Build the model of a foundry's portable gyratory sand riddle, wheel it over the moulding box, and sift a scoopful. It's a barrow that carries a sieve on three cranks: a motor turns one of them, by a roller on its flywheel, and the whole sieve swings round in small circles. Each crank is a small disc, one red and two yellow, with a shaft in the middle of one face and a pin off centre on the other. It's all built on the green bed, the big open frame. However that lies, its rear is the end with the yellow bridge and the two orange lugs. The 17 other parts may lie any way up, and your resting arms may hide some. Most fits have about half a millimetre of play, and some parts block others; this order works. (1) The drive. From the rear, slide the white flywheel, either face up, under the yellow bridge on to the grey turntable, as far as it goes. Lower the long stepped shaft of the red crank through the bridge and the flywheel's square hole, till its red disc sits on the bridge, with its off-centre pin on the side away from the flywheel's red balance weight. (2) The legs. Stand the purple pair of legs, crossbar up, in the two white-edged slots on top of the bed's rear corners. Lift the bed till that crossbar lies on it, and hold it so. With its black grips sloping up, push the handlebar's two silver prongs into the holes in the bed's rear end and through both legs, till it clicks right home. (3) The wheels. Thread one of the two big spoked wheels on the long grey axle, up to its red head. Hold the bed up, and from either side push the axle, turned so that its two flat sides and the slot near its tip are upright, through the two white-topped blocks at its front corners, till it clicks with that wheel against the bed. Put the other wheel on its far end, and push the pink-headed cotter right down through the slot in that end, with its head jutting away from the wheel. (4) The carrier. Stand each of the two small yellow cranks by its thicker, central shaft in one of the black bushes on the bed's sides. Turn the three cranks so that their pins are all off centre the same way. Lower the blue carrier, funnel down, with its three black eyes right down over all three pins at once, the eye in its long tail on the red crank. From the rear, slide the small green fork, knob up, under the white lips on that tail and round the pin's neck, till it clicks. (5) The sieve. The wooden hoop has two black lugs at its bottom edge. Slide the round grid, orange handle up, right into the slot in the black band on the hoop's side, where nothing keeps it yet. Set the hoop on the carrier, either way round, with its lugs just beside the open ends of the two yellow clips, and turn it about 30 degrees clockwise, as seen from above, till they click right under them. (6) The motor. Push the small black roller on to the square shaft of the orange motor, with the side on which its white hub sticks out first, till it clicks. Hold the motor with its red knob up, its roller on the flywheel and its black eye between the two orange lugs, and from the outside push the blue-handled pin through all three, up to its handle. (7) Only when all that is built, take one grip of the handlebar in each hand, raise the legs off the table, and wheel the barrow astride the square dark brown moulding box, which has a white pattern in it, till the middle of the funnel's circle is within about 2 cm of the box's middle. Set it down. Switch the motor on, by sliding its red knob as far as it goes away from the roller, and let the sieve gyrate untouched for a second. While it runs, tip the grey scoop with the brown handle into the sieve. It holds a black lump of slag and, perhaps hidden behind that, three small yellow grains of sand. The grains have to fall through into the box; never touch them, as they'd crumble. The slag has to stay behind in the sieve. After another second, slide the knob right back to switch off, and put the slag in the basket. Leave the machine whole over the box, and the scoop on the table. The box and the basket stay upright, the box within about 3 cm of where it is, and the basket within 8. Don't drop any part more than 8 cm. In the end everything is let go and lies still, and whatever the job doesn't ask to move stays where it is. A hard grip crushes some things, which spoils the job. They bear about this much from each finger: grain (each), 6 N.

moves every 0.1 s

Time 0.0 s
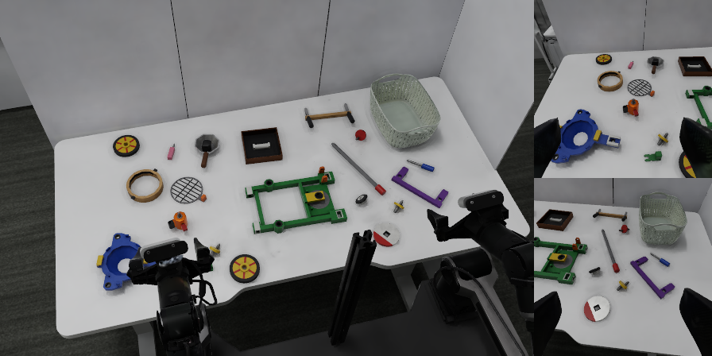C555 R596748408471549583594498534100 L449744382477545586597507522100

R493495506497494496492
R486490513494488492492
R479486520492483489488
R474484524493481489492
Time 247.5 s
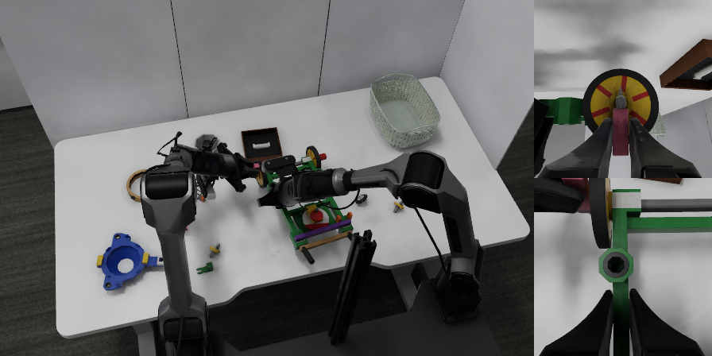C555 R505793442475586545593507537012 L491786458573561531463497593012

L499502500
L499502500
L499502500
L498502500
L499502500
L499502500
L499502500
L499502500
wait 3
L499500500499500501520
L500498500499500501520
L495494498499500501514
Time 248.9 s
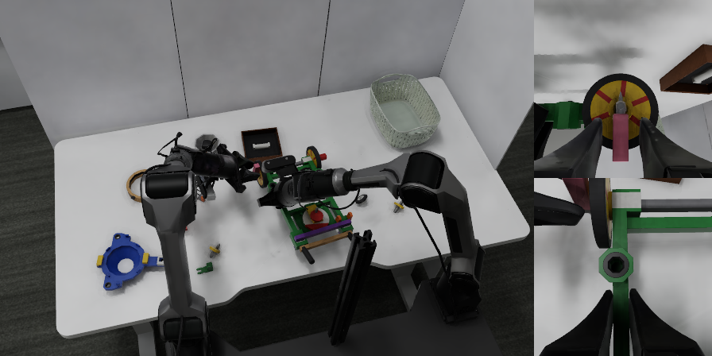C555 R505793442475586545593507537012 L491787458572562531462498593029

L491488497
L484478493
L477469489
L484473490
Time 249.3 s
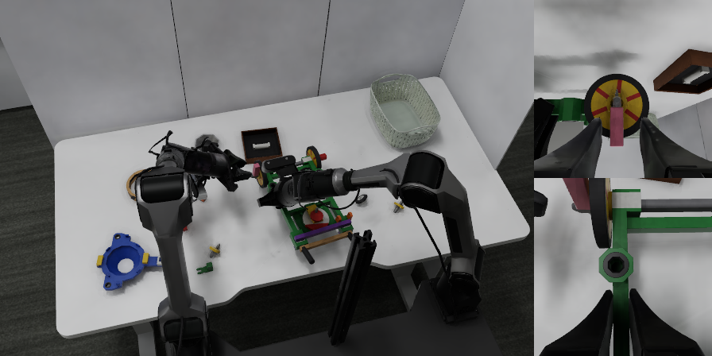C555 R505793442475586545593507537012 L485783457571563531461498592030

L494482492
L501489495
L504490496
L504490496
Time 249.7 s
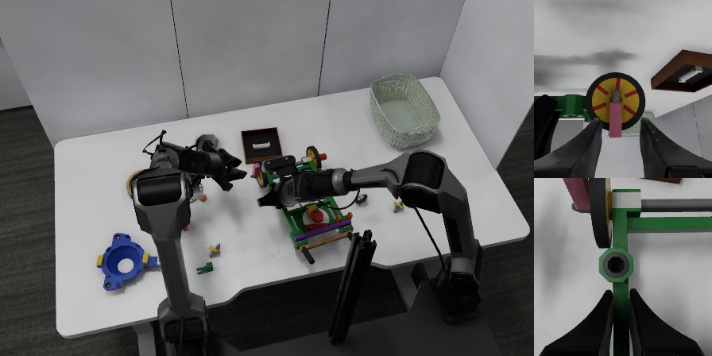C555 R505793442475586545593507537012 L483782456571563531461498592030

L503490496
L503491497
L502494499
L501497500
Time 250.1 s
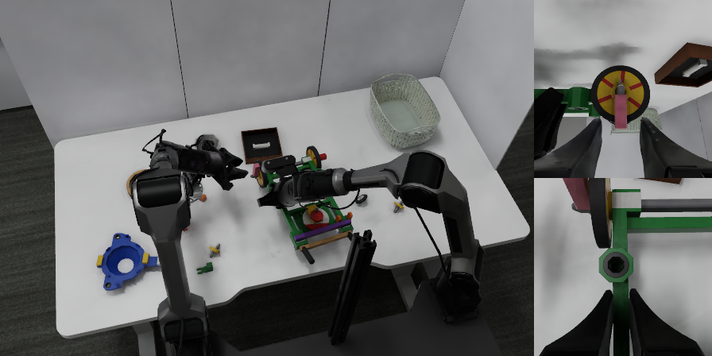C555 R505793442475586545593507537012 L484780455572562530462499593030

hold
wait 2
L492496495505504506500
L485494489509507512500
L479494484511510516500
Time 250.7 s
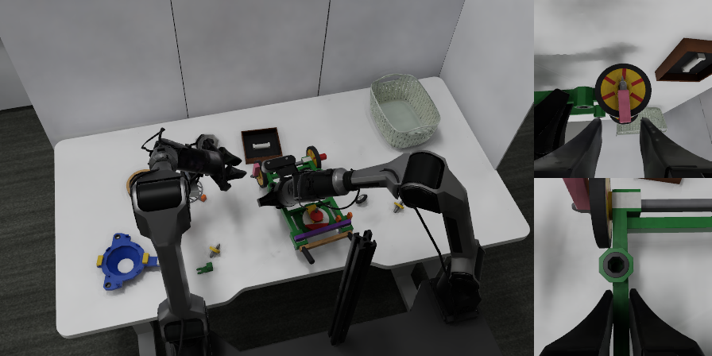C555 R505793442475586545593507537012 L483778453570564530466493594030

L475497481511511518500
R490508507500499497490 L476500484510510517500
R480515515501499494490 L478501486508508516500
R474523520502499491490 L480501488508507514500
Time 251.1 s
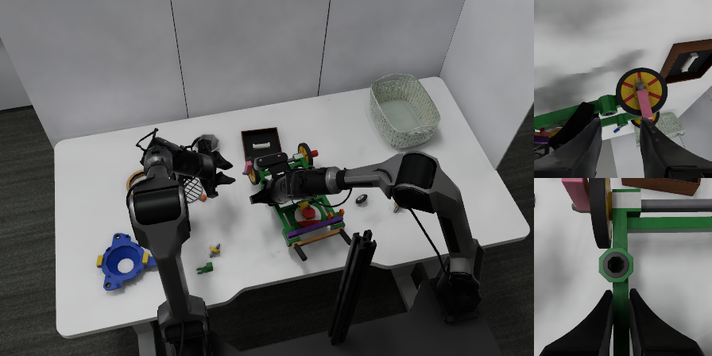C555 R498793445474585546592508539012 L476775447561573529482477596030

R486523514501500491490 L485502493506504510500
R499519507500501492490 L482501491507506512500
R506513502499501494490 L478500487509508515500
R507509501499501496490 L474499484511509519500
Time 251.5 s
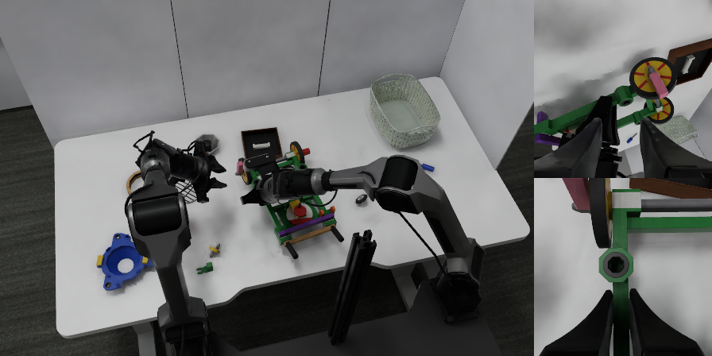C555 R495796447477586546592503539012 L472774443556578530492469595030

R506508500499501496490 L472498483512510520500
R506508500499501496490 L472498483512511520500
R505507500499501497490 L471498484512511520500
R504505500 L472498484512511520500
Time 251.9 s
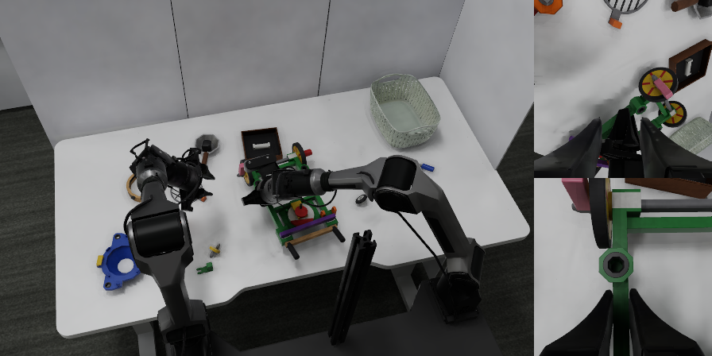C555 R496798447480586546592501539012 L463772436542584534515457589030

R502502500 L473498485511510520500
L480499490508507514500
L482499492507506513500
L483500493507506512500
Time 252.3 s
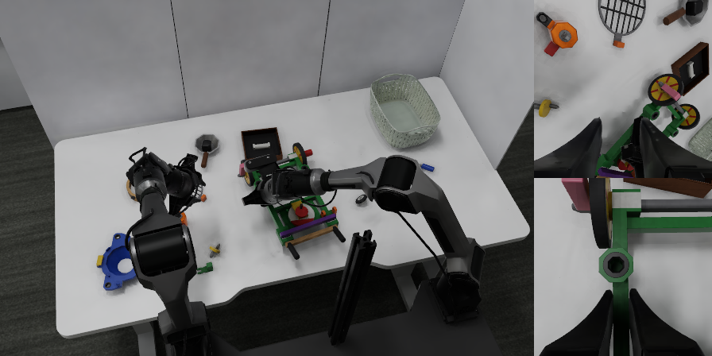C555 R497798447480587546592501538012 L458771431532587537530453583030

L483500493507506512500
L484500495506505510500
R500504500 L489500498505502507500
R500506500 L492501500503501504500
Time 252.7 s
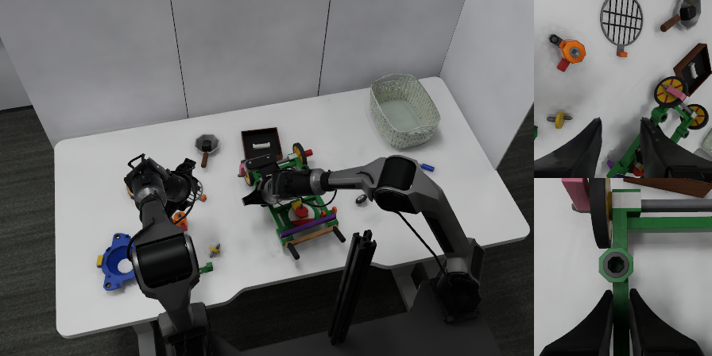C555 R497798447480587546592501538012 L455770429527587540538452579030

R500509500 L494502502502500502500
R500507500 L495502502
R500508500 L496502502
R500508500 L496502503
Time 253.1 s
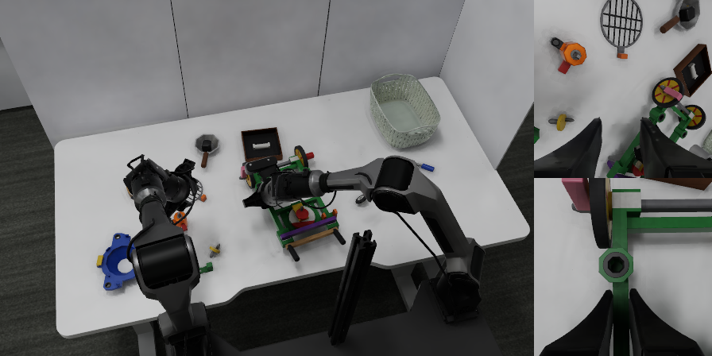C555 R497801447482587545593500537012 L454770429526587541539452578030

R499506501 L497502503
R498504501 L498501502
R498503500 L499502501
R499503500
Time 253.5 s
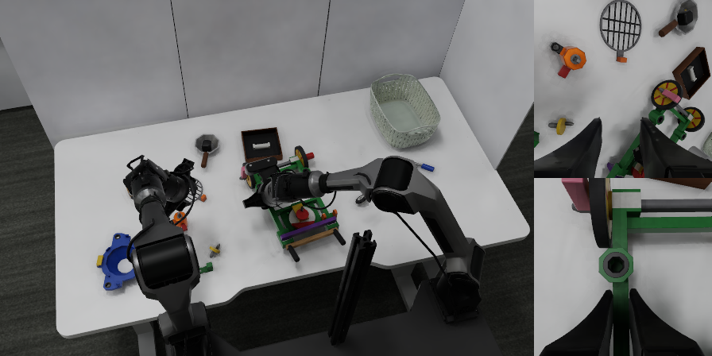C555 R497801447482587546593500537012 L454770429525587542540451578030

R499503500
R499503500
R499503500
R499502500
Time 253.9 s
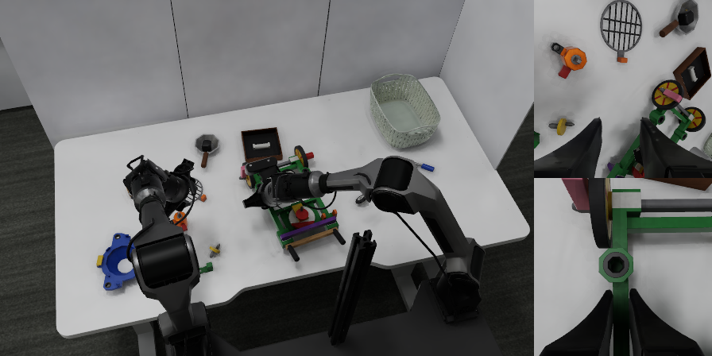C555 R497801447481587546593500537012 L453770429525587542540451578030

R499502499
R499502499
R499502499
R499502499
R499502499
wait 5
R500501500500500500520
R500501500500500500520
R500501500500500500514
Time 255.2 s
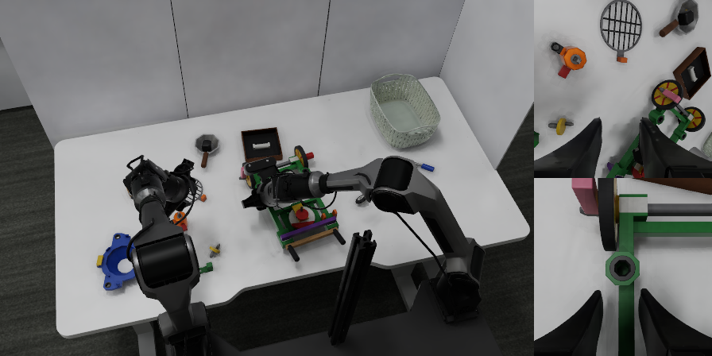C555 R496801447479586546592501539030 L454770429526587542539451578030

R504502500
R504502499
R504502500
R505496497
R506491494
R507479489
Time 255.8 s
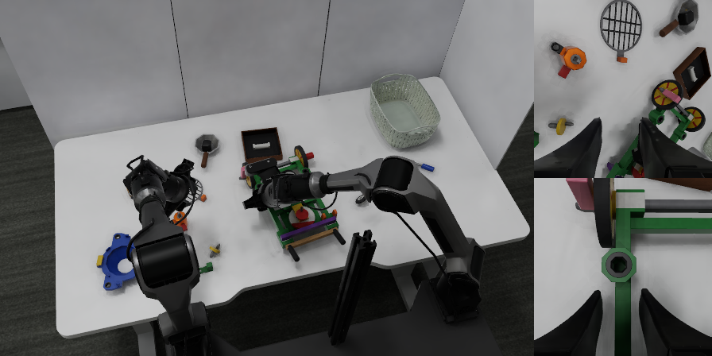C555 R497802447480586546592501539030 L454770429526587542539451578030

R508466484
R505470486
R502481491
R502492495
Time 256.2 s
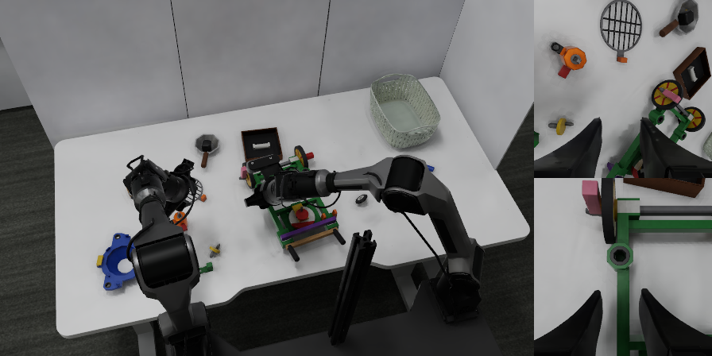C555 R498794444480586547592501539030 L454770429526587542539451578030

R502496497
R502495497
R501495497
R501495497
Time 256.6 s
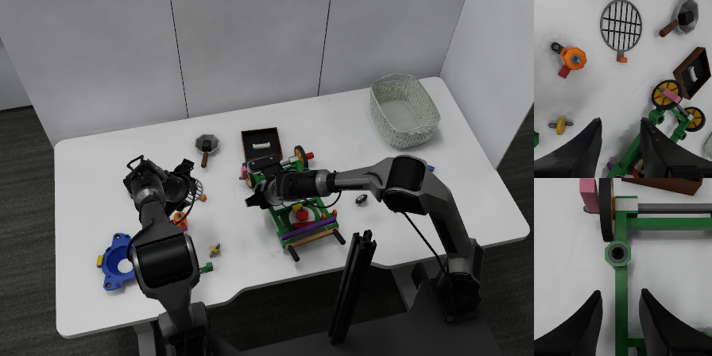C555 R499794444480586546592500538030 L454770429526587542539451578030

R500496498
R500498499
hold
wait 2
R513495504500501500500 L502502498499504503500
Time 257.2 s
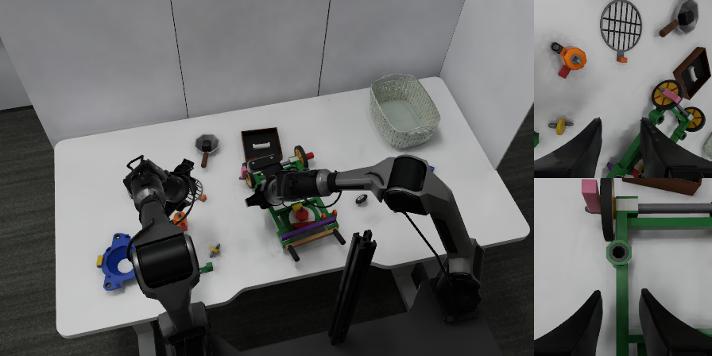C555 R499793443480586546592500538030 L454770429526587542539451578030

R527491509500503500500 L504505496497509505500
R536487512500504500500 L504508495496512507500
R527490513500504500500 L504506496497511506500
R527490513500503501500 L504504495496512506500
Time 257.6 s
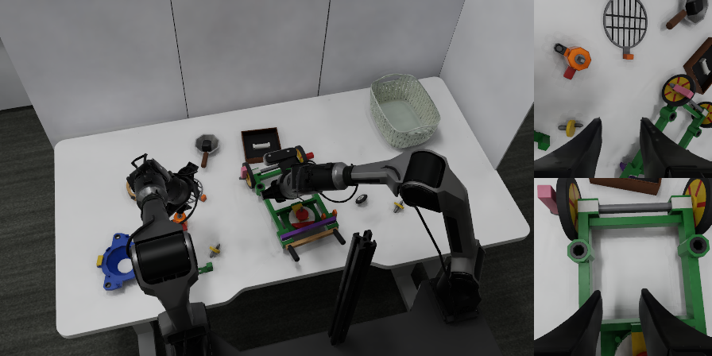C555 R509789445484587547594499535030 L454773428524589537547455576030

R530489513500503501500 L505504495496513506500
R535487514500504501500 L506506494495515507500
R525490512500503502500 L505504495496512506500
R525490511500503502500 L504504495496513506506
